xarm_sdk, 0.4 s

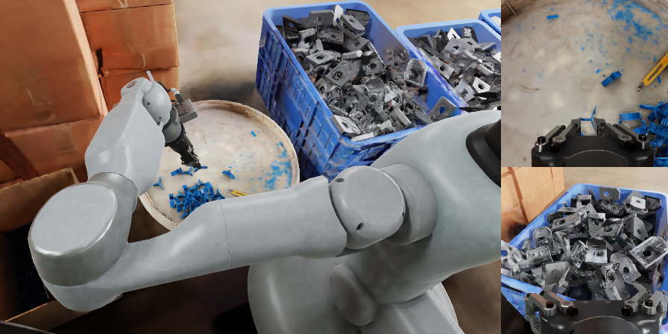R 296 -447 204, 72 33 -61, 40 -92 -2, 97. L 369 349 35, 4 -37 -93, -99 -14 1, 18. Camera -125 468 811, 48 -28 -83, -31 -94 14
right.set_servo_cartesian([296.5, -446.8, 204.0, -178.3, -52.4, 22.4])
right.set_gripper_position(850)
left.set_servo_cartesian([369.2, 349.4, 35.4, 179.5, -21.8, -81.8])
left.set_gripper_position(160)

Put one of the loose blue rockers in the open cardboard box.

left.set_servo_cartesian([372.5, 348.1, 87.7, 180.3, -22.0, -82.2])
left.set_gripper_position(0)
